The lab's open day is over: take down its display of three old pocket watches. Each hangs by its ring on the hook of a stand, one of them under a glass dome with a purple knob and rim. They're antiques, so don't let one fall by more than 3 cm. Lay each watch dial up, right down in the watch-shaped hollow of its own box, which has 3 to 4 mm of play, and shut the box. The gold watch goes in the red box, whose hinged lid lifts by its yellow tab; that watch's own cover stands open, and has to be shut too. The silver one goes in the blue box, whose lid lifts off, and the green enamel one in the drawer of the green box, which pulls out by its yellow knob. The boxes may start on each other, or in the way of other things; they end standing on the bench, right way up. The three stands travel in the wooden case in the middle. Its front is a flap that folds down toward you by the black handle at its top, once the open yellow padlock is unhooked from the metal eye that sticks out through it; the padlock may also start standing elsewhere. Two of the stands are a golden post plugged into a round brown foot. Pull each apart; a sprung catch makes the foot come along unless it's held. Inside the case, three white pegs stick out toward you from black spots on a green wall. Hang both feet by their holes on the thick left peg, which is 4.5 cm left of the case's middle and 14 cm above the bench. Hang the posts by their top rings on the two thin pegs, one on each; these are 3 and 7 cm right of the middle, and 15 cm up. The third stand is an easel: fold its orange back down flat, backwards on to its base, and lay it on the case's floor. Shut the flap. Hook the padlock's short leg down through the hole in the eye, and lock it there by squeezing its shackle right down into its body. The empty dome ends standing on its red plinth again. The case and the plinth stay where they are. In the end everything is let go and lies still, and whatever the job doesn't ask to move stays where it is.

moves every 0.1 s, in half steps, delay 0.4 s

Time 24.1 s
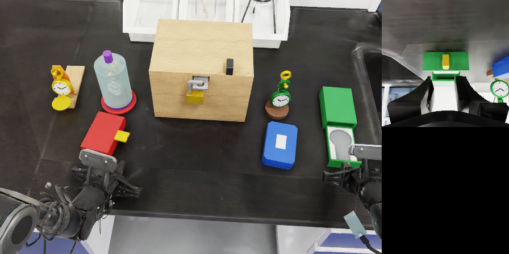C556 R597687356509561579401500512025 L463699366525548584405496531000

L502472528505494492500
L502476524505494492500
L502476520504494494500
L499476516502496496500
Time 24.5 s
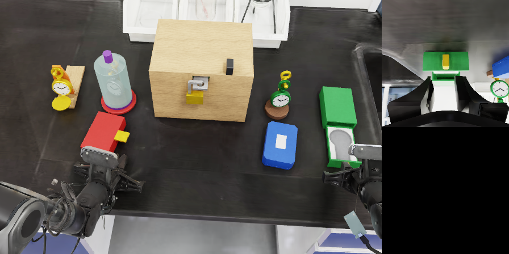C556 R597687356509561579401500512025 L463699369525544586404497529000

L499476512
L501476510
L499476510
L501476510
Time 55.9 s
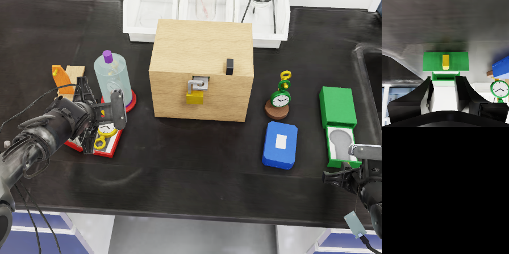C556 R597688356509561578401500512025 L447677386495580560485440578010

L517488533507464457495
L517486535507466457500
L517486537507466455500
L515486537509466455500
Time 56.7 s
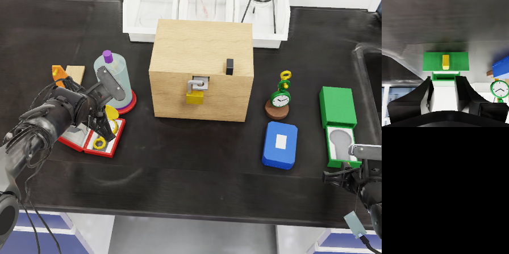C556 R597688356509561578401500512025 L449679390502583556434459563000

L517480539507466457500
L515478533510476467500
L515476533510476467500
L515474535509474465500
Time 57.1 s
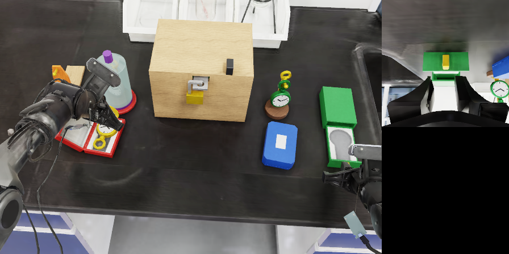C556 R597688356509561578401500512025 L451679392506583555417473550000

L513474535510478471500
L508476529513486481500
L506476526513492489500
L506474524513496493500
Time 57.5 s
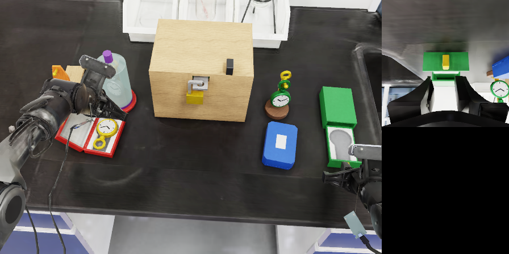C556 R597688356509561578401500512025 L452680395511583554407490535000

L506474524513496493500
L506474524513498493500
L506476522514498495500
L503482518512500495500
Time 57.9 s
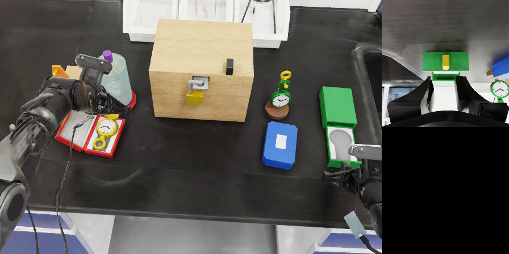C556 R597688356509561578401500512025 L453680395512583554405495529000

L501488512508500497500
L500492506
L500496502
hold
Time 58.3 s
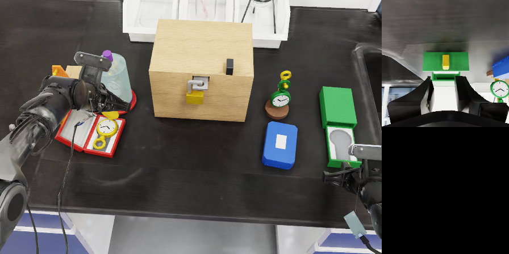C556 R597688356509561578401500512025 L454678398514581558404496528000

hold
L507506508500498502500
L511514513500496500500
L511524515
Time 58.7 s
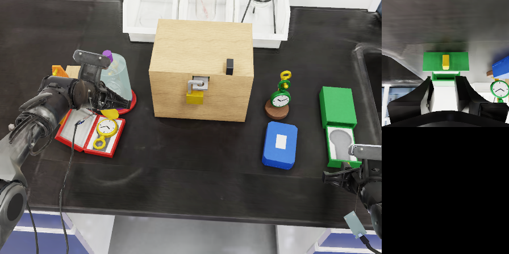C556 R597688356509561578401500512025 L454677398514580559404497528000

L509532513498496502500
L509538507
L506536504
L504524502
L502516498
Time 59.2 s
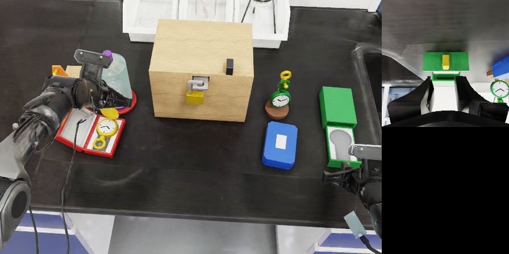C556 R597688356509561578401500512025 L454680401513580559403497525000

L496516480
L491516465
L488516453
L486510451
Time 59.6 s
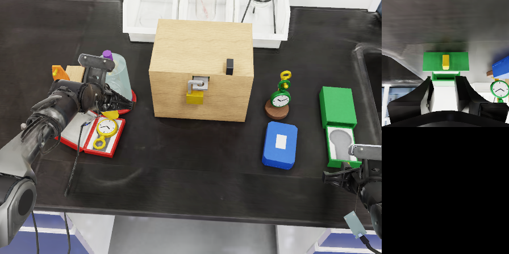C556 R597688356509561578401500512025 L454683402513579560403497525000

L486512453
L486518455
L489526461
L491530467
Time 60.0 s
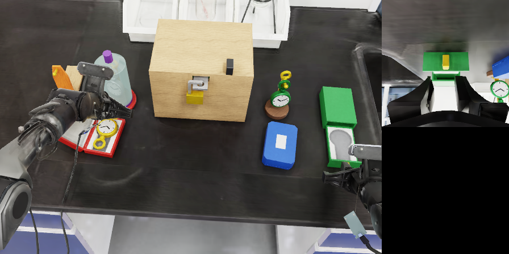C556 R597688356509561578401500512025 L453685397512580559403497525000

L492528475
L493526483
L495524486
L495524488
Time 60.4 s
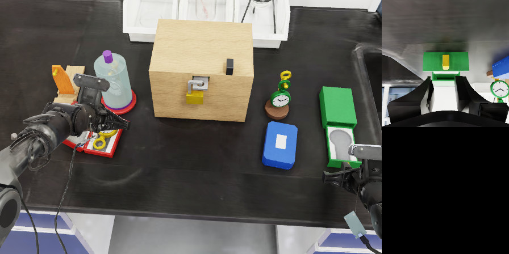C556 R597688356509561578401500512025 L452688390513579560403497525000

L495522488
L495524490
L497528490
L495530490
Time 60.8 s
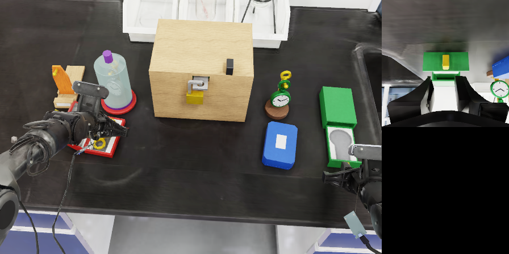C556 R597688356509561578401500512025 L451690388513579560403496525000

L497530490
L497528490494498500500
L497526488494498500500
L497524490494500502500
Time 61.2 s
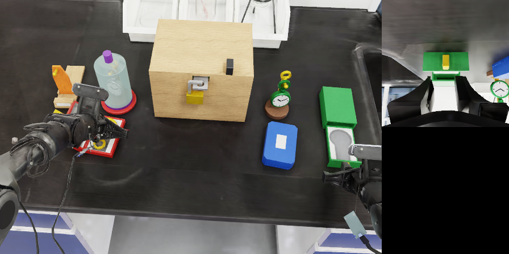C556 R597688356509561578401500512025 L451691388513578561403496525000

L497522490494500502500
L497522490494500502500
L497520490
L497514492
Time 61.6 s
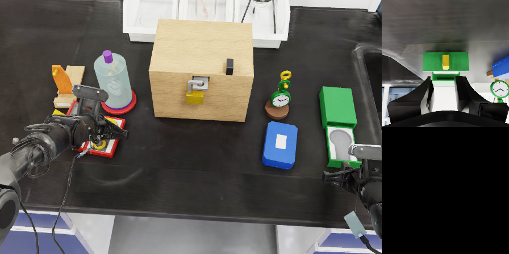C556 R597688356509561578401500512025 L451692388513578561403497524000

L500508496
L500508496
L500508496
L500506496
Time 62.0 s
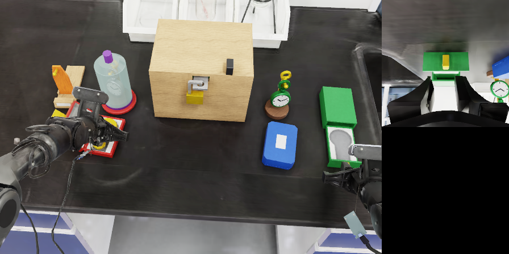C556 R597688356509561578401500512025 L451693387512579560403497524000

L500506496
L500506496
L500506496
L500506496
L498506496
L498504496
L500504498
L500504498
L500504498
L500504498
L500504498
L500504498
L500504498
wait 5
L497474490
L495444484
L485414463502494496500
L476384452509490489500
L454384473525486490500
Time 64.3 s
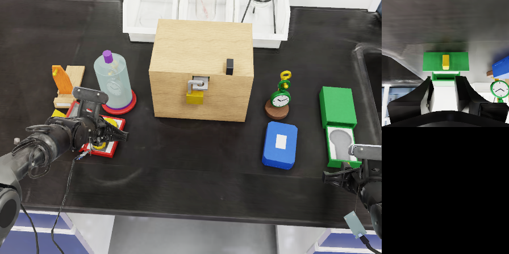C556 R597688356509561578401500512025 L451693387512579560403496524000

L432404497534482493500
L419428512536482499500
L439444521530488502500
L440450527534494503500
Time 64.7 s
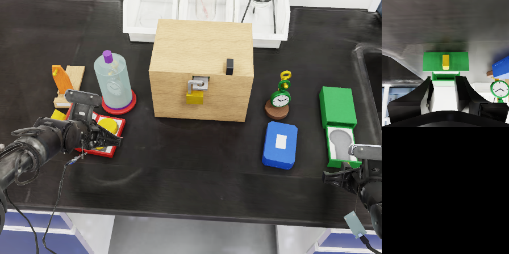C556 R597688356509561578401500512025 L447684377511581557402498521000

L434456533540498505500
L429462536545498507500
L424466532548504504500
L428468528552512502500
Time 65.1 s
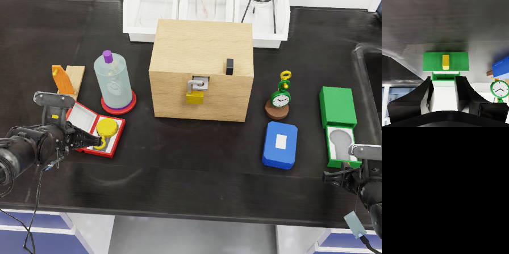C556 R597688356509561578401500512025 L434681376504576565401495512000

L447478514551518490500
L468484504549526484500
L489484517541522481500
L499480534531514482500
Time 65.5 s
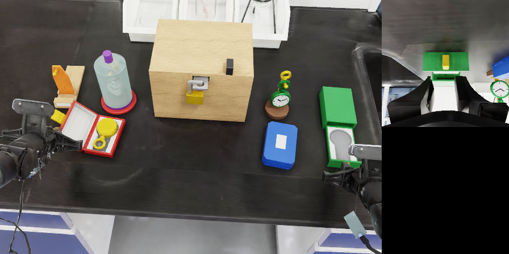C556 R597688356509561578401500512025 L421683377502564577401489511000

L501474544525506486500
L502468546521504488500
L498460546523502490500
L497458544521502490500
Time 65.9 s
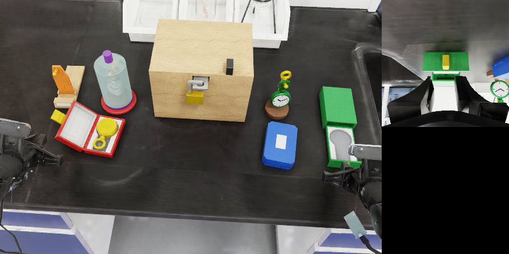C556 R597688356509561578401500512025 L416688376514552584402495520000

L495458542521502490500
L495458542521502490500
L497458540521500492500
L499452536522500494500
